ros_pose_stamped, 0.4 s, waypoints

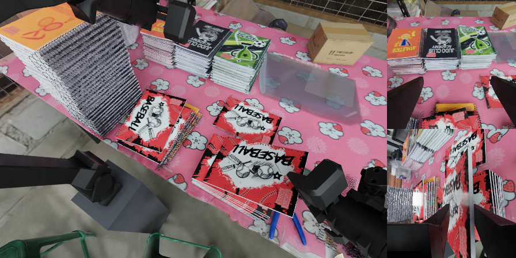R 219 -81 161, 45 67 -59, 2 -67 -74, 28. L 354 305 298, 78 -1 -62, 0 -100 1, 86. Camera 34 41 516, 44 28 -85, 52 -85 -1
right_pose: {position: {x: 0.2186, y: -0.0805, z: 0.1609}, orientation: {x: -0.888, y: 0.083, z: -0.214, w: 0.399}}
right_gripper: {position: 0.0277}
left_pose: {position: {x: 0.3544, y: 0.3051, z: 0.2982}, orientation: {x: 0.901, y: 0.001, z: 0.433, w: 0.005}}
left_gripper: {position: 0.0860}

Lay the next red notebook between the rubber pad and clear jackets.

right_pose: {position: {x: 0.2175, y: -0.0672, z: 0.1869}, orientation: {x: -0.889, y: 0.089, z: -0.214, w: 0.394}}
right_gripper: {position: 0.0001}
left_pose: {position: {x: 0.3543, y: 0.3051, z: 0.2986}, orientation: {x: 0.901, y: 0.001, z: 0.434, w: 0.005}}
